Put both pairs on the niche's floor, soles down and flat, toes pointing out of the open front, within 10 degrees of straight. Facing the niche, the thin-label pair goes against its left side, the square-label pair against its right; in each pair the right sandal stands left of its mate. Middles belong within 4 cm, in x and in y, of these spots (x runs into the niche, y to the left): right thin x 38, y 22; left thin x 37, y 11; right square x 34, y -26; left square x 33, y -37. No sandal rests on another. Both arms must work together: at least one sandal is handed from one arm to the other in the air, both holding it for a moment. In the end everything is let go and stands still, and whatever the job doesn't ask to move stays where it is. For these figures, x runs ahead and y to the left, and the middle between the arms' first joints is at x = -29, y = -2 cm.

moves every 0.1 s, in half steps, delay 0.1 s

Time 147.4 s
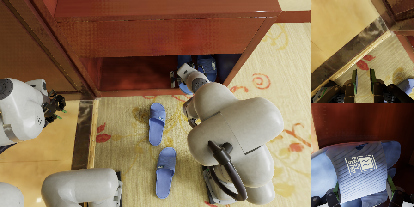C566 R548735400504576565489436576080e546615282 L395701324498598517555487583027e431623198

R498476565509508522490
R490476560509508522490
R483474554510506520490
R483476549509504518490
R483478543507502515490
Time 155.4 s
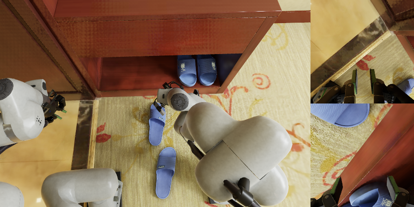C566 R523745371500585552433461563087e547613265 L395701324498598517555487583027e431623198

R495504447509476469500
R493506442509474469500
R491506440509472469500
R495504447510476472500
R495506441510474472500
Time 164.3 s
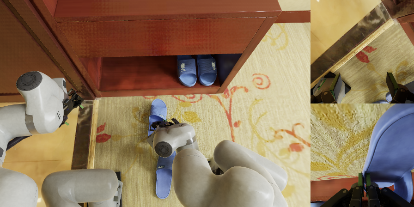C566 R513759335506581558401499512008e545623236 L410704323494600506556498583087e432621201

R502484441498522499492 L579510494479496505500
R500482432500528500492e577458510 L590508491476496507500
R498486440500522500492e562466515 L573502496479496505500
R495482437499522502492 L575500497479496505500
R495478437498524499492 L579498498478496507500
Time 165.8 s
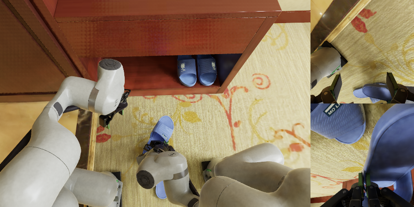C566 R514745301525582551411499546007e579612233 L453713319485596477555527579087e432608225

R503464461498512499493 L580496496485496512500
R505462468502512501493 L584498496483496511500
R507456468501512503493 L593498494483494511500
R505458480504510501493 L578494495486494510500
R505466493506506500493 L580496496485496512500
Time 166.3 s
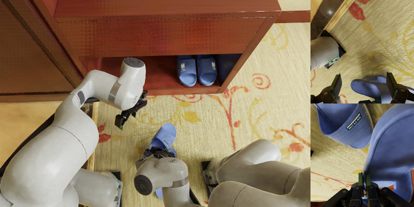C566 R514741291528585545415500553007e586612234 L468715317481593470554535577087e435605237

R502474505506504500493 L584496496485496512500
R503480510505504498493 L593498494485496514500
R505484510505504498493 L578496495487496512500
R505486510503504497493 L580496496487496512500
R503486510 L584498497487494512500
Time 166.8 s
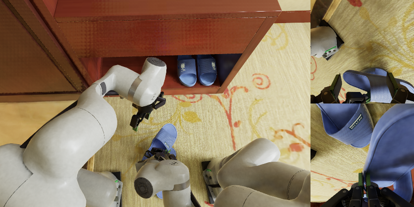C566 R515739290528585545416498554007e589613232 L483718316478590463552543574087e440604249

R499488508 L592498496487494514500
R498492506 L575496497489496513500
R499496504 L577496497489496513500
L571496497491496514500
L569494497491496514500
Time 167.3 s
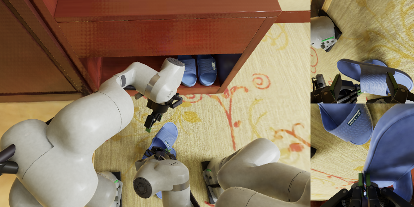C566 R515737291528584546417498555007e590613231 L497720314475587458550549571087e446606261

L563494497493496513500
L554494498493496513500
L542492500495496513500
L534490501496496511500
L527488501496496511500
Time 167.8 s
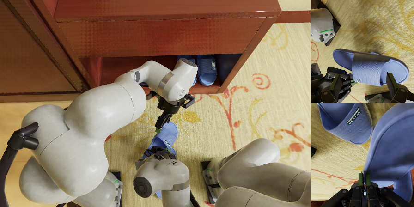C566 R515737291529584546417498556007e590613231 L507721313472584454549554569087e450608270

L523488502499496510500
L521488501499496510500
L521488501499496510500
L520488498498496512500
L515486499500496511500
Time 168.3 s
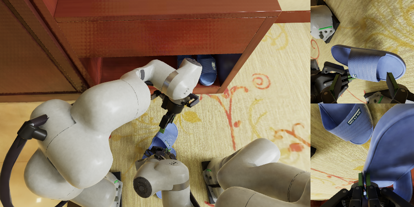C566 R515737291529584546417498555007e590613231 L511722313472583452548555568087e452609274

L511486500500496511500
L506486502500498511500
L502486501501498509500
L501486503501498509500
L501486503503498510500
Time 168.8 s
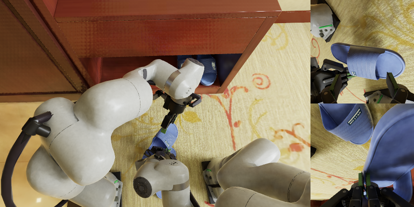C566 R515737291529584546417498555007e590613231 L512722313471582451548556567087e453610275

L501488503503498510500
L498494506502500507500
L495498509
L492502510
L490504509
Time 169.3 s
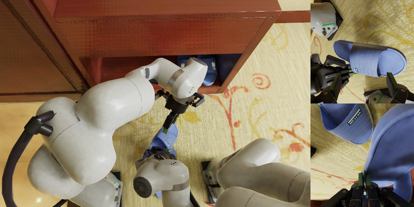C566 R515737291529584546417498555007e590613231 L513720312469582451545558568087e454610275

L494502504
hold
hold
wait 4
L509506493504504506500
L520512484509508512500
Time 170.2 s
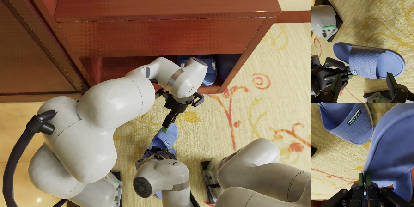C566 R515737291529584546417498555007e590613231 L513721313468581452545558568087e454611276

L514524477507506511500
L507536473504504508500
L494548475
L483556477
L481552481
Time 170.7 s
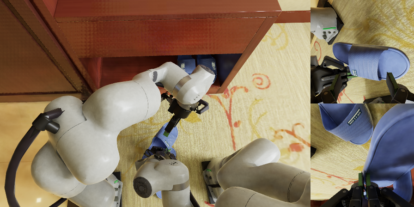C566 R515737291529584546417498555007e590613231 L514724310462581455544559568087e456611276

L481544481
L483536481
L488526485
L487520483
L485514482
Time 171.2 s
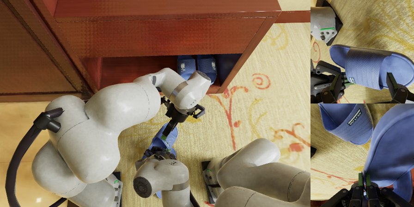C566 R515737291529584546416498555007e590613231 L511729307461580454543560568087e456612277

L487512483
L488514481
L488516481504498495500
L488516481504498495500
L487516483504498495500
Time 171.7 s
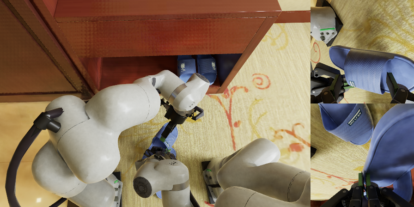C566 R515737291529584546416498555007e590613231 L510731306460580454543560567087e456612277

L490512486504498495500
L492508487504498495500
L493504489504498495500
L493504489504498495500
L493504489504498495500
L493504489504498495500
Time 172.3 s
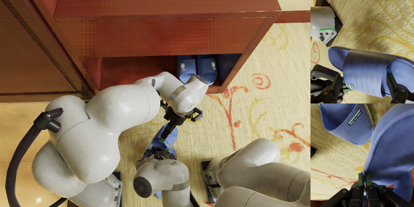C566 R515737291529584546416498555007e590613231 L510733305461580454543560568087e456611276

L493500489
L495496490
L498494493
L502496494
L503498497
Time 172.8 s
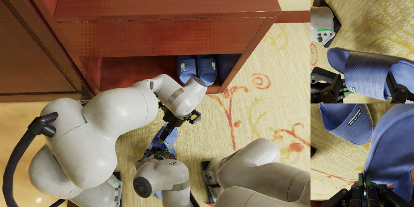C566 R515737291529584546416498555007e590613231 L508733304461581457544558569087e455610274

hold
hold
hold
hold
hold
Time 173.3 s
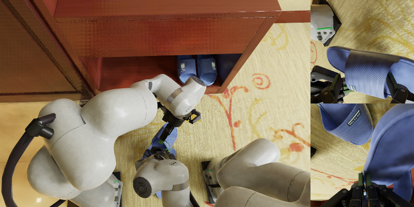C566 R515737291528584546416498555007e590613231 L509733304463582456543557570087e455610273

hold
L502502501498502499460
L502502501498502499460
L502502501498502499460
R505502504 L498500495497500503460
R505500504 L497500497497500503460
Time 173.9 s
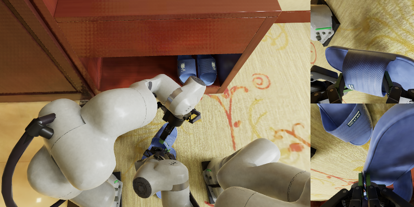C566 R514737291528584546416498555007e590613231 L509733304464582456544557569075e455610273

R505500504 L497500497497500503460
R505500504 L497500497
R505500504 L497500497
R505500504 L497500497
R505500504 L497500497
R505500504 L497500497
R505500504
R505500504
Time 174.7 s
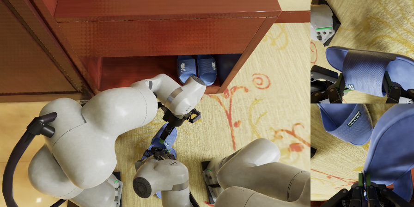C566 R514737291528584546416498555007e590613231 L509733304463581455544558569074e455610274

R505500504
R505500504
R505500504
R505500504
R505500504
R505500504
R505500504
R505500504
R505500504
R505500504
R505500504
R505500504
R505500504503500499521
R505500504503500499521
R505500504503500499521
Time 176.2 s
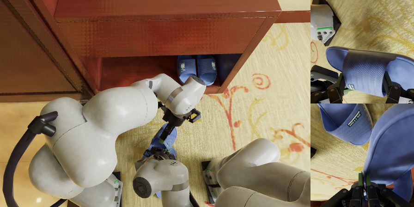C566 R515737291528584546416498555012e590613231 L509733304463581454544559568074e455611275

R501498503502500501510
R495498502 L503500503
R495498502 L503500503
R496498501 L505500504
R496498501 L505500504
R496498501 L505500504
R496498501 L503500503
R496498501 L503500503
R489484494 L503500503
R486470487 L503500503
R476444472 L502500505
R470422458 L502500507
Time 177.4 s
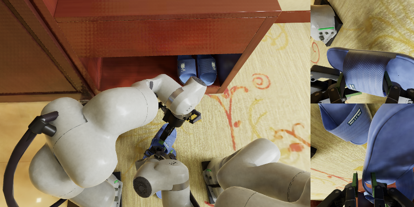C566 R515737291529584546417498555028e590613231 L509733303462580454544559568072e455611275

R474430459 L500500506
R494424462495500502500 L498498506
R519422469490502505500 L499498504
R531422471487502506500 L497498503
R548424477486500510500 L490504511503506499490
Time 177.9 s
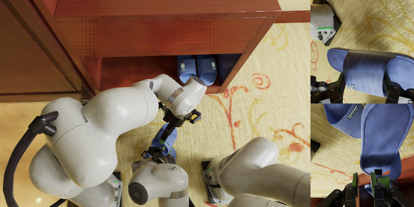C566 R513725288529583547418496558028e598616229 L509734303462581455544559568072e455611275

R564430482485500512500 L480512521503514497490
R578436489485500514500 L473518529503520497490
R563456488488498511500 L473516522501520496490
R565460491487500512500 L469516527498524495490
R568462494487502512500 L465516534494528492490
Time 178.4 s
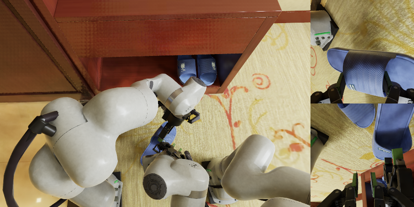C566 R524712289526587543421493561028e617624225 L508735306461582458548557567072e455611275

R577458497485504512500 L462516542493534491490
R560468491486500510500 L467514535494526492490
R561466494487500512500 L468512536493528491490
R565464497487502512500 L467510539491532490490
R575458503487504512500 L465508545489536488490
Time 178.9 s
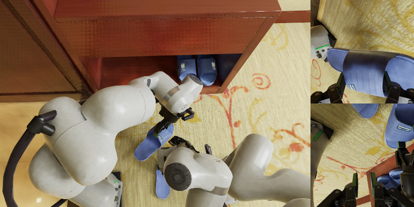C566 R535705292523589539426490567028e631637222 L503736312459583462560556557072e455611275

R558466503490500509500 L470508536493528491490
R561464509492502510500 L472504537493528491490
R565462514492504510500 L472500539491530490490
R576456520492508512500 L470498543489536488490
R558466516492506510500 L475496536491528490490
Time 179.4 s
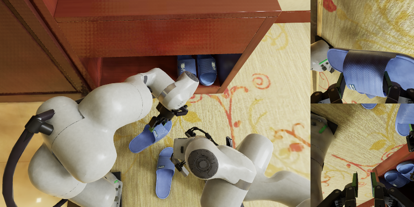C566 R547698295520592534432488573028e640650220 L499737318459584465572554544072e454611276

R560466521492508510500e522554491 L473492539491528488490
R565464527492512510500e513546488 L475488542492530487490
R574460532492516510500 L473484548493534485490
R554468521490510509500 L476486538496528488490
R555466524492514510500 L474484538496528488490
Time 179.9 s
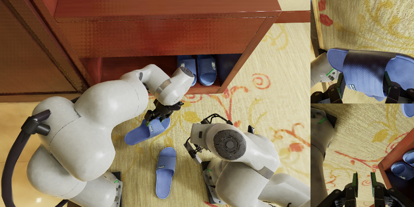C566 R559692301517594531442485580028e643658217 L495736324460585467582550529072e452610276

R560462529493516508500 L473484539496532488490
R570456537492520510500e481502481 L468484542495536485490
R555464525491514507500e489496490 L474488533495528490490
R555468530490516509500 L470486532496530488490
R558470535488518509500 L469486534496532486490
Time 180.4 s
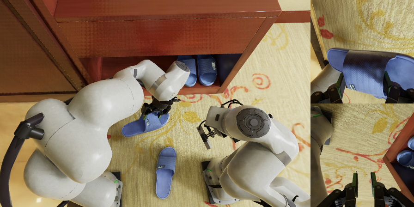C566 R569687309515595527455482588028e640661213 L492733330462588470589543514072e450609275

R567472545488524511500 L466484537497536484490
R571480552485526512500 L461482537500538483490
R568488560483528513500 L458482534502538484490
R565494567481526512500 L457482532503538484490
R562506571479524512500 L458482528505538485490
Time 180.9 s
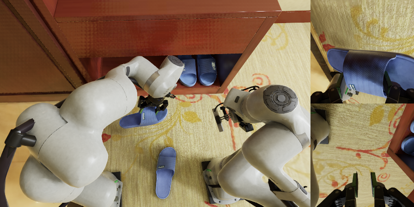C566 R582685318511597522472482594028e635659210 L489731337467591476594533497072e448608272

R560516572479524512500 L459482526507538486490
R560524572479524512500 L459482526508538484490
R542518555482516509500 L464486517506530489490
R543524553485518507500 L465488515508530490490
R544530556488520509500 L465488515508530488490
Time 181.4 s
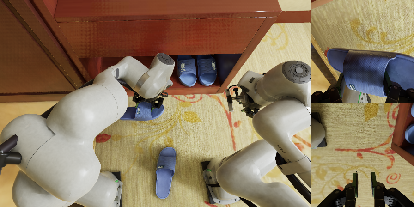C566 R592689329505599513488488599028e630649211 L484728342473595485595524480072e444606265

R549538560490522509500 L466488518510532489490
R542532549491520507500 L468488514508526490490
R539528541495520507500 L468488512510528491490
R534524537499520504500e497468522 L470488513512528491490
R532522535501520503500e498476518 L471490511512526491490
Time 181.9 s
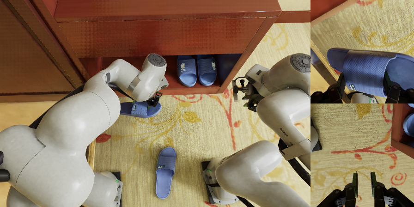C566 R599696337500599511500489599028e628643214 L481726346478597494593519467072e442605258

R527522531501518503500 L471490509509524493490
R521520524501514504500 L473490505508520494490
R518520521501512503500 L474490508508520494490
R517518517501512503500 L476490508511522493490
R516518516502512501500 L475490510511522493490
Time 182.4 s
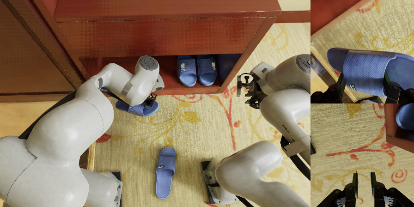C566 R603698342497599515509485598028e628642214 L478724348483598502589516458072e439604253

R516518514502512501500 L474490508511524493490
R516520514502512501500 L472490507511522493490
R513516511500510500500 L477492505508518494490
R510514508498508499500 L483494500505512498490
R507510505496504499500 L488494498503508499490
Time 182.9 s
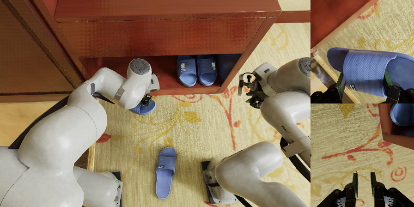C566 R606700344497598519515482597028e627643213 L475723350487599509585516451072e437604248

R505508504 L492496497503508499490
R505508504 L494498498503508499490
R505508504 L494498498502506501490
R504506506 L494498498
R502504505 L494496500
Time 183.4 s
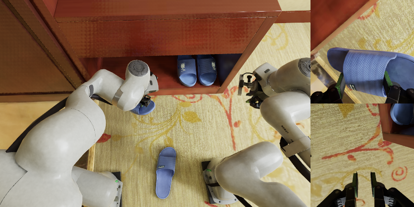C566 R606701344497598518516482597028e626642213 L474723350488599511584516448072e437604247

R502500505 L496496501
R501498503
R501494503
R501494503
R499494502
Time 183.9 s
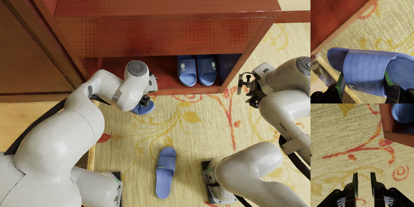C566 R606702344498599517517484597028e626640214 L474722349488599511584516448072e437604246

R498496499
R496498499
R496500499
hold
hold
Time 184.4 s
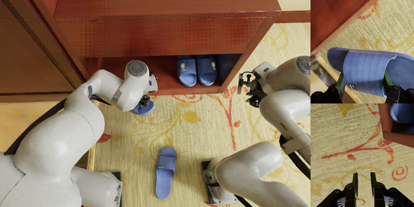C566 R606701345498598517516483597028e626640214 L474722349488599511584516448072e437604246

hold
hold
R486506487494502498540 L492498504503508497490
R471512475489504496540 L483496507508516494490
R448520461481504493540 L470492513518526491490
R430526452478502490540 L456486516523532489490
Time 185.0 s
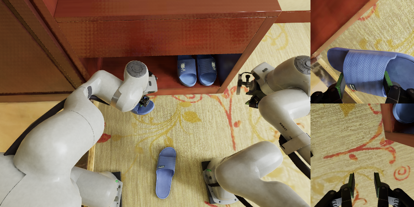C566 R605702343499599514517486598047e627640215 L473723351489599514581516444072e436604245

R419532446472502490534 L445482517527536488490
R416536443468502489523 L441478517529538489490
R437530455474502491511 L456482510524528493490
R437532455474502491500 L459482513525528496490
R434534452471504492500 L462484518527532497490
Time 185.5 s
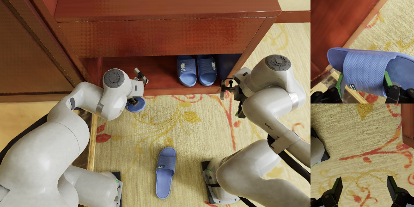C566 R593707335505600500518499598087e628634221 L464721355500596529570521431072e432605238

R445528457475502493500 L471486517522526497490
R439530455473502493500 L464488519524528498490
R434534452470502494500 L462488523526530498490
R444528459476504496500e485454554 L472488520522524499490
R441530456475504493500e480452563 L467492522525526500490
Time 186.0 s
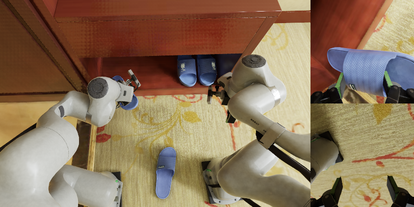C566 R582712327509598485519513597087e626626230 L457719360507590543557532424072e428606235

R434532452472504495500 L467492527528528504490
R444524459476504496500 L478494522523524502490
R441528458476504496500 L473504529523524508490
R435530456474504495500 L472510539526526511490
R445524464478504497500 L478514539521520512490
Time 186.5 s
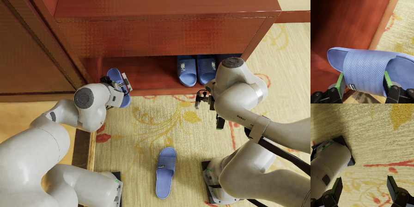C566 R572717320511595472520526594087e625620241 L450717364511582556544546423072e426606236

R442528465480504497500 L466532554517518517490
R438530466479506499500 L459546568515518522490
R443528469483506500500 L464546572514516522490
R443530469483506500500 L468552586508514524490
R441532469485506501500 L472556598505512523490
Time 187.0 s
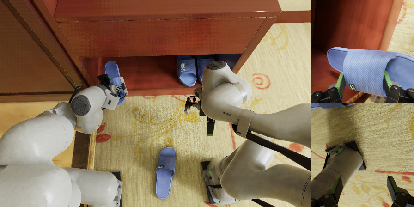C566 R563722313513591460522537590087e620614251 L444719371510575565529561426072e430604248

R437532467485506501500 L472554611503512522490
R453526477489504502500 L482544589501508515490
R452528475489504502500 L480544593500506513490
R448530473488506504500 L478546594500506513490
R443530469488506504500 L476544598499506515490
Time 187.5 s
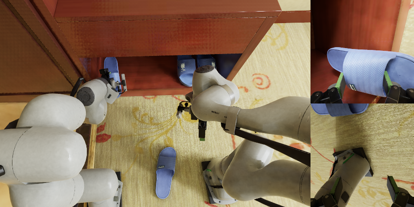C566 R555726307512588453522543587087e615610258 L439726384504575565515564425072e434606267

R433538462485506505500 L474550605497508514490
R427544455485506507500 L476556610497508514490
R440540464489506507500 L483550590497506509490
R442544461491504507500 L482552583497504508490
R439548457490506511500 L484550575497504508490
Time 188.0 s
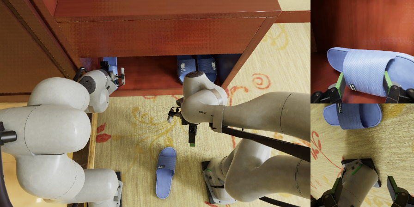C566 R543731301509584447522550583087e608607266 L434730398501576565505565424072e433610281

R449540463492504512500 L488542559498502506490
R447544458493502514500 L494540549497502503490
R441548456494502517500 L497540539495500502490
R451540464495502515500 L500534530
R453544460497502516500 L499534527493500502490
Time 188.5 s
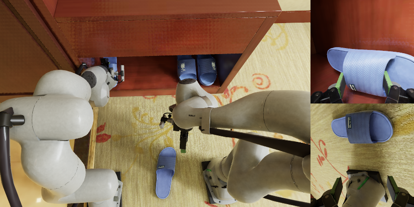C566 R533737294503582443521555581087e602606271 L432735405501576565502565424072e433613288

R454544463497502516500 L500534525494500500490
R461538467499502515500 L500532523494500500490
R466538469500500513500 L499532521
R469534474500500513500 L500532519
R472532477502502513500 L498532518
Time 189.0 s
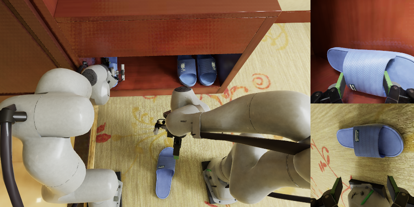C566 R525741287498582442518557580087e597605274 L432736406501577563502563423072e433614290

R479530482502502511500 L498530516494500500490
R484528484501502509500 L498528516
R488526485501502509500 L498526516
R488524487501502509500 L498526516
R489524490501502509500 L498526516
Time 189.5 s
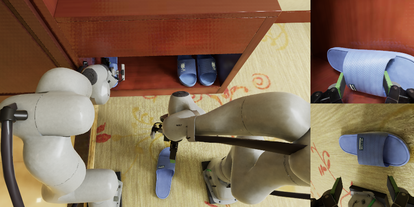C566 R520744284495582442515558580087e593605275 L432737407501578562502562422072e432615291

R489524490503502510500 L498528516
R493524491504502508500 L498528516
R496522494502502507500 L498526516
R501520496502502507500 L498524516
R502518501501502504500 L499524515
